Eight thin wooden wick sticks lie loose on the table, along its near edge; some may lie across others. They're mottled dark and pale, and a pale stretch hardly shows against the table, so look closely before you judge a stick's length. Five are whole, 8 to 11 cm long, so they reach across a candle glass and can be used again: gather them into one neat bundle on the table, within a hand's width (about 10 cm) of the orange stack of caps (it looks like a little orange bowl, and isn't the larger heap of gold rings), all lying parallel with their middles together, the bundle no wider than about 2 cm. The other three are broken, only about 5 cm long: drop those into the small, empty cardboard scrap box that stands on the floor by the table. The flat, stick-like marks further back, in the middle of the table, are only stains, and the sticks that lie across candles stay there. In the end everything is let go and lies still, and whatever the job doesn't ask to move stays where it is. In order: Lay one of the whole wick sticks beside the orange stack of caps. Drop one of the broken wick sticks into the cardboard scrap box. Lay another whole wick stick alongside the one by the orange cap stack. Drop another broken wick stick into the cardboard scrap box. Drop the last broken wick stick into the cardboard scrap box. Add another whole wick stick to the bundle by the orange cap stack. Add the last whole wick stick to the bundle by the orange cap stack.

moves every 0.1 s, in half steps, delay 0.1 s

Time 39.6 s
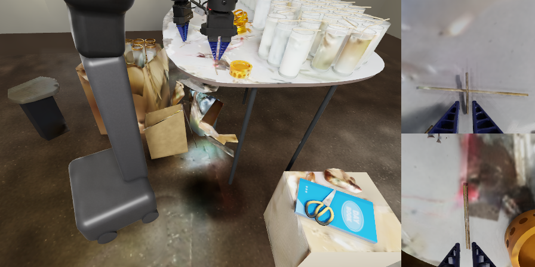C544 R517587439499600509600501506014e511489378 L485595503515599494460500408014e435523554

L498508499
L501508498
L501508498
L498504499
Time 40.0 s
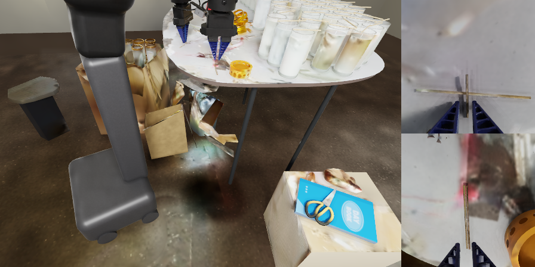C544 R517587439499600509600501506014e511489378 L485597503515599494460500408014e435524554

hold
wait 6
L498504499500502500486
L498504499500502500486
L497504501502502501495
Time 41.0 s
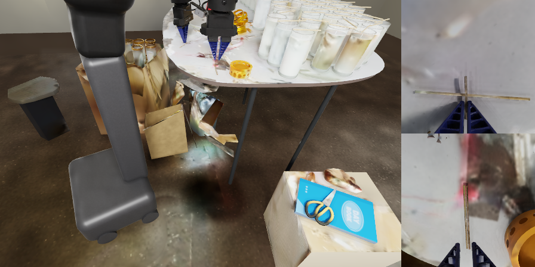C544 R517587439499600509600501506014e511489378 L486597502515599493460500408003e435524554

L496504503
L496504503
L496504503
L498490504
L498476504
L507462513
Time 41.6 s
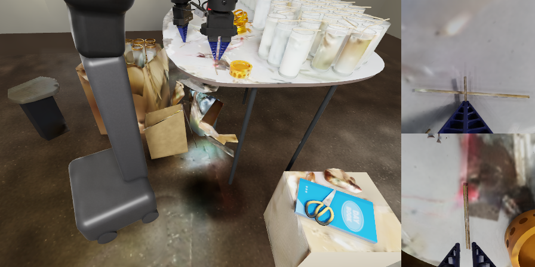C544 R517587439499600509600501506014e511489378 L485596503514599494460500408001e435524554

L511458522
L509474518
L503490506
hold
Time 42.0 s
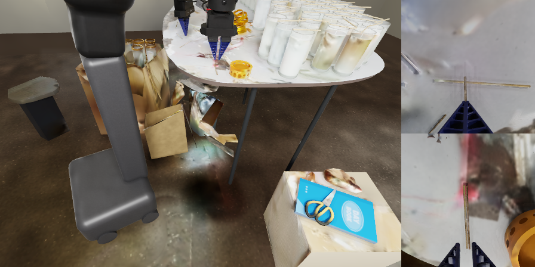C544 R517587439499600509600501506014e511489378 L487590505515599494460500409001e434520556

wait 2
L471496525500480500500
L443494549500460500500
R483498532498508499500 L417492572500444500500
R467498564498516499500 L405490579500436500500
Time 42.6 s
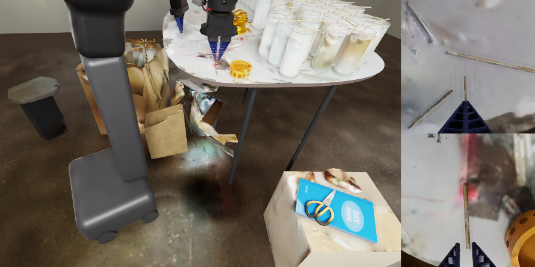C544 R516587440499600509600501504014e512490380 L479589513516599497479500402001e426518561

R454496598500520500500 L399490583500434500500
R448498608498526499500 L399490581500434500500
R443498615498528499500 L399500581500434500500
R443498615498528499500 L401512582500434500500
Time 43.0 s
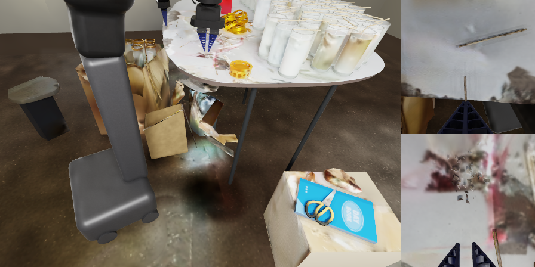C544 R506586459500600507599501486014e516491399 L459587530515599505528501404001e403510568

R445498615500528500500 L412548569499434502500
R444500617500528500500 L427578559499436502500
R446506612498528499500e462498625 L444588534498446504500
R447510610498528499500e452498619 L464580522499454502500
